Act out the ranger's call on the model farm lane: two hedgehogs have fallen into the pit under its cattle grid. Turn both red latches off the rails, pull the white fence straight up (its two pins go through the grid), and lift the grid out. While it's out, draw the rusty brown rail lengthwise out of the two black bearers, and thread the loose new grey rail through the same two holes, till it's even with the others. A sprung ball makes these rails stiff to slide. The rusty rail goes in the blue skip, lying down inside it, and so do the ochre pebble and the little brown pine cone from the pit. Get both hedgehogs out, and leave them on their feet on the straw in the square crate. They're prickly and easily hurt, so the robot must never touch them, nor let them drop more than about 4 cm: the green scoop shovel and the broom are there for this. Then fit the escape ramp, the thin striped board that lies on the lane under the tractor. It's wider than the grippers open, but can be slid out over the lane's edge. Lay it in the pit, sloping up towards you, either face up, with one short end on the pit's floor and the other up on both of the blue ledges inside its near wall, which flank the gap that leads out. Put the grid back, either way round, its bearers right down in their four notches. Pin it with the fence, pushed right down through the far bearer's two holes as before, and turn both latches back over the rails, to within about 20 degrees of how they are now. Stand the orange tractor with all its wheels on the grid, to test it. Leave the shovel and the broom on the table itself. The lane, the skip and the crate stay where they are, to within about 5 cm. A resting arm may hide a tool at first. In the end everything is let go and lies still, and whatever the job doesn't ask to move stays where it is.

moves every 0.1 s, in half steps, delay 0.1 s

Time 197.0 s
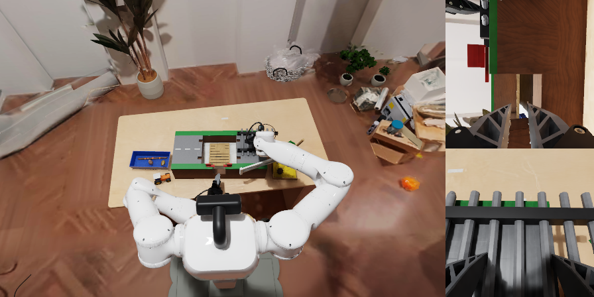C559 R538787436501582558600500498064e593714347 L487795394517521596501598478013e411741347

R500500500500500500484
R500500500500500500484
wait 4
R500496500 L493496499497504500515
R500492500 L483494499496508499515
R497488500 L466484500493514499509
R493484499 L453478497490520499500e438410505
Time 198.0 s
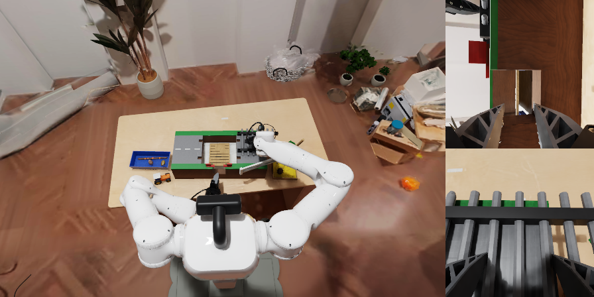C559 R538786435501582557600500498064e593714347 L485794393521524595500597475027e407735348

R484478500 L442470500486522498500e430382498
R477474502 L433470501479522497500
R463474500 L438462508476516498500
R453476497 L441462510474510499500
R440480493 L453460512471506497500
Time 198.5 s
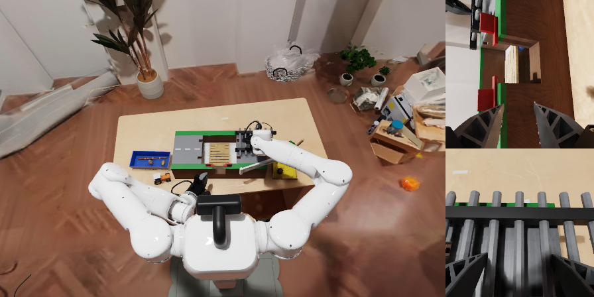C559 R534783434502582557600500498064e592714349 L471789391539542582497590456028e392706345

R434484494 L454462516469500497500
R428486491 L458460519470500495500
R426488492e462520526 L459462517470500495500
R424488490e458522527 L456462518470500498500
R424492488 L458460519471500497500e479458432
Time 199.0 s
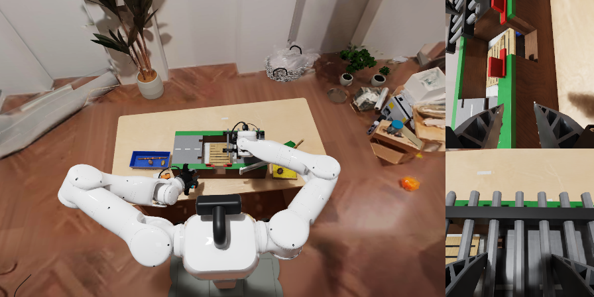C559 R517781432501582557600500498064e583716355 L461783392543565563498570428028e384683330

R427490490 L455458522470500495500e483468440
R427492490 L456456520470500495500
R430492493503498500490 L456452523471500497500
R433494493 L458454519469500497500
R441498492 L455454519469500497500
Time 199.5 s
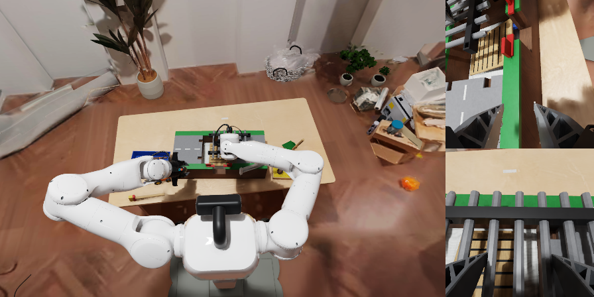C559 R499780429501582558600500499064e571718362 L450775393547580537500543410028e382675319

R447504491 L456452520470500498500
R470502495 L474468518484500500500
R483502499e485484508 L480472517487502500500
R489504501e488480508 L478474505479502497500
R486502501 L476472513483500499500e510498516
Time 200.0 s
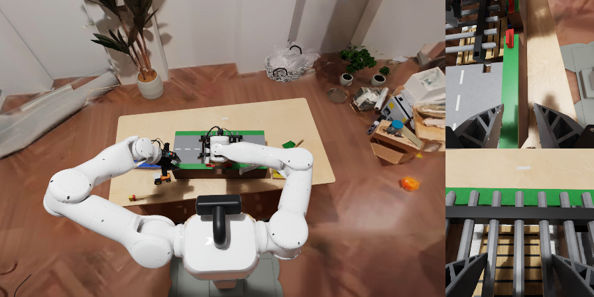C559 R490781427501582558600500499064e564718365 L442767394549586517500520402028e385670321

R490500502 L487484510490500499500
R493500502 L491486508493500499500
R493502502e493484505 L489486504488502498500
R494502500e493480505 L489484507490502499500
R497496503 L491488508492500501500
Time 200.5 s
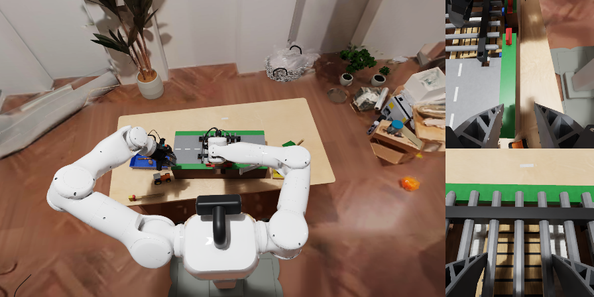C559 R488783427501582558600500499064e562716366 L438763395550586506499508400028e387669324

R495498503 L492488506493500499500
R496502502 L492488506493500499500
R497504500 L492488506493502499500
Re496484505 L496490505
Re496482505 L499494504
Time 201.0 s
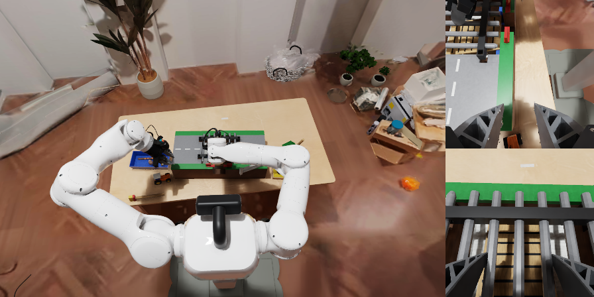C559 R488784426501582558600500499064e561715366 L436761396551586500499500400028e389669327

R499492507 L503496503
R497496503 L503496503
R497496503 L503496503
R499496502 L503496503
R499496502 L502496501
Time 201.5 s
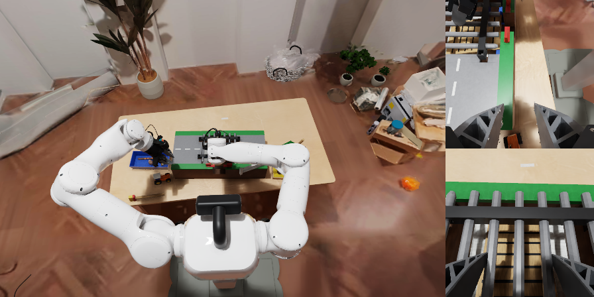C559 R488784427501581558600500499064e560713367 L436761396550586500499500400028e389669327

hold
hold
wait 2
R498508499
R498514499499500502490
R501520498
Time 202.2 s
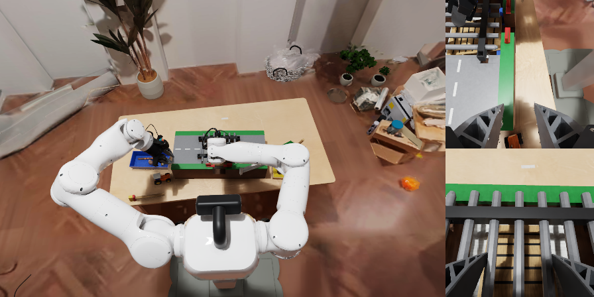C559 R487784427500581558600500499064e560713367 L436760396551586500499500400028e389669327

R504522498
R503516500
R503514500
R503516500e496494502
R501516498e495494503
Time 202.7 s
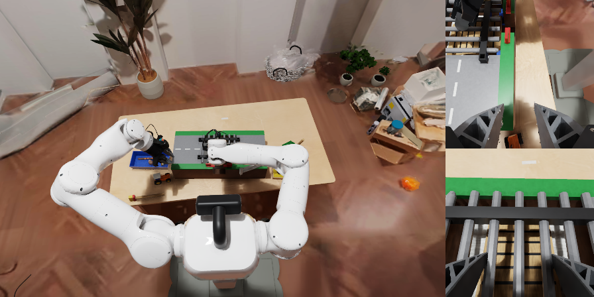C559 R487787427500581558600501499064e560715367 L436760396551586500499501400028e389669327

R501518498
R500522497
R500520497
R501510498
R500508497
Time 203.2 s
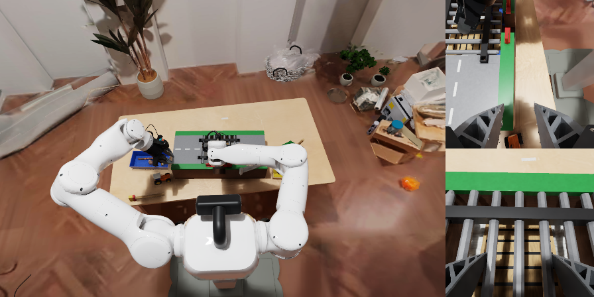C559 R487790427500581558600500499064e559715367 L436760396551586500499501400028e389669327

R500508497
R501508496
R501508496
R500508497
R500508497
R501508496
R501514496500500497490
R502520494
R502518494
R502516494
R502516494
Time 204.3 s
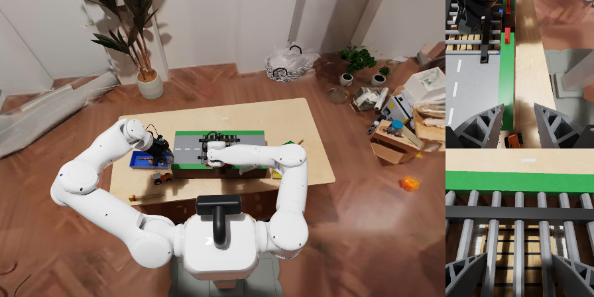C559 R487790427501581559600499499064e559715367 L436760396551586500499501400028e389669327

R502516494
R502516494
R502516494
R502516494
R502516494
R502516494497500497514
R502516494497500497510
R502512494498500499506
R503506497
R501504498
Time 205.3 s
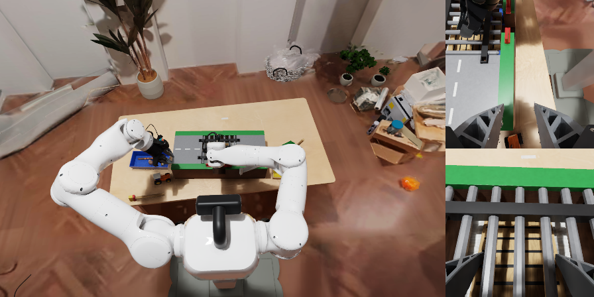C559 R487792427502581558600499499074e558715367 L436760396551586500499501400028e389669327

hold
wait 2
R500494500
R500486500
R503472500500498500500
R504462501500494500500
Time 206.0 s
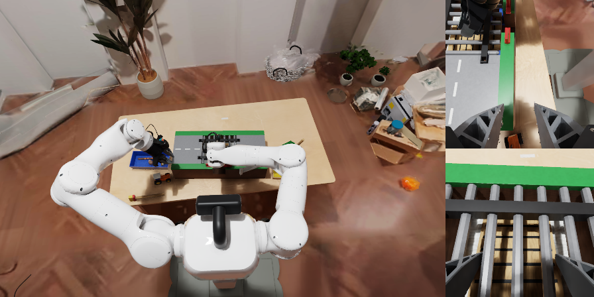C559 R488791426502582558600498499074e559714367 L436760396551586500499501400028e389669327

R513458498500486500500
R519458493500480503500
R529466491500472503500
R533472489500466500500
R539478486501466498500
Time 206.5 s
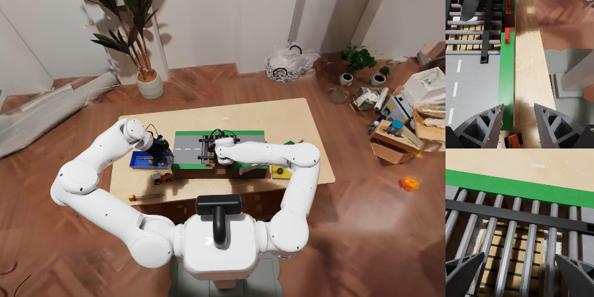C559 R492782424491582556598499518074e570709364 L436760396551586500499501400028e389669327

R539480486500464500500
R540482484498464499500
R543478487500466500500
R540478484500464500500
R541480485500466500500e552498455
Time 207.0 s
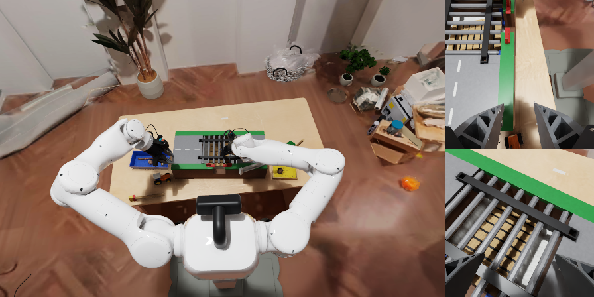C559 R501778420472582549586499551074e586703354 L436760396551586500499501400028e389669327

R540480487500466500500e545498457
R537480487500466500500
R540478487500466500500
R543482487500466500500
R546486489501466498500
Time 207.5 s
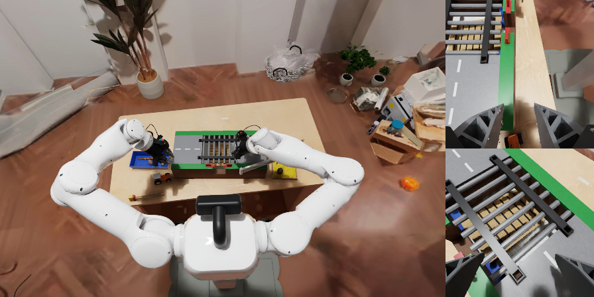C559 R511773415457583536563499577074e597701344 L436760396551586500499501400028e389669327

R546490489500466497500
R545492491500466500500
R545494491500466500500
R547498488498466499500
R546498489500466500500
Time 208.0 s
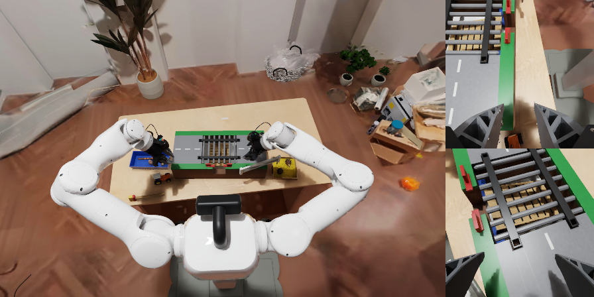C559 R521771410448583519533499594074e601698338 L436760396551586500499501400028e389669327

R547498488501466498500
R547498488501466498500
R544498488500466500500
R546500489498466499500
R527498496500482497500
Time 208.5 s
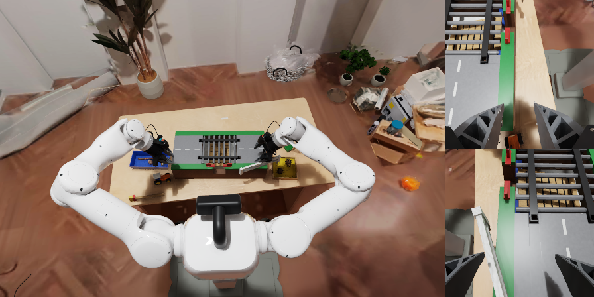C559 R532771405444583500499500600074e601697337 L436760396551586500499501400028e389669327

R523498498501486498500e500508503
R525498490500476500500e499510504
R526498494500480500500
R513496500502490501500
R511498499502490501500
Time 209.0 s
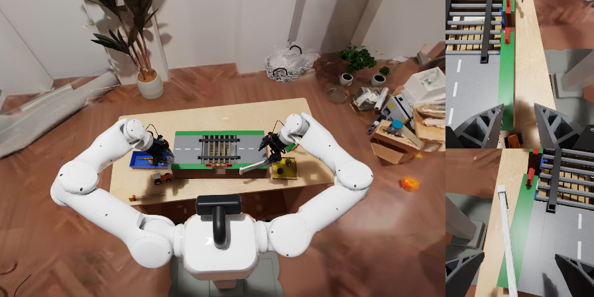C559 R539771403446584490481500598074e600697339 L436760396551586500499501400028e389669327

R514498496500488500500
R514498499500490500500
R513498498500488500500
R510500498500492500500
R508500499500494500500
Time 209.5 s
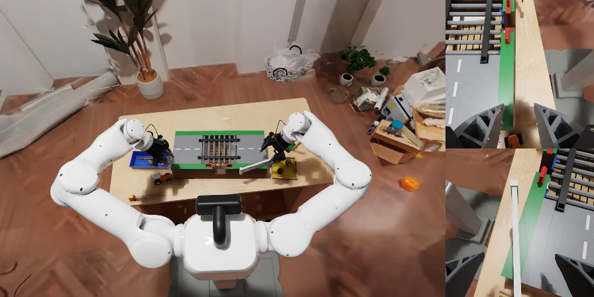C559 R542771402447583484471500596074e600697340 L436760396551586500499501400028e389669327

R511500496500490500500
R508498499501494498500
Re497488503
Re497488503
hold
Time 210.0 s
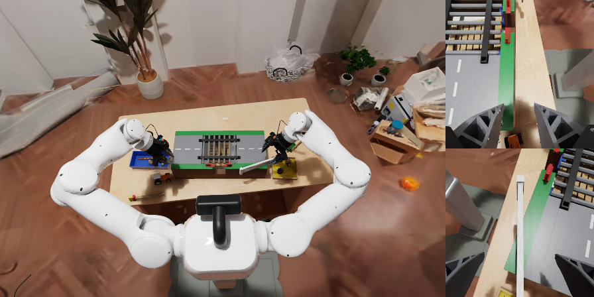C559 R544771402448584482468500595074e599697340 L436760396551586500499501400028e389669327

hold
hold
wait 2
R493508499500500500460
R486516498500500500460
R481524492500500500471
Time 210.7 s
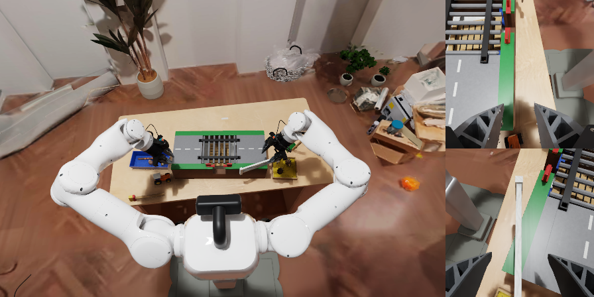C559 R542772402448584482467500595049e599696341 L436760396551586500499501400028e389669327

R482526490500500500490
R487526491
R494516495
R494514495
R493514496
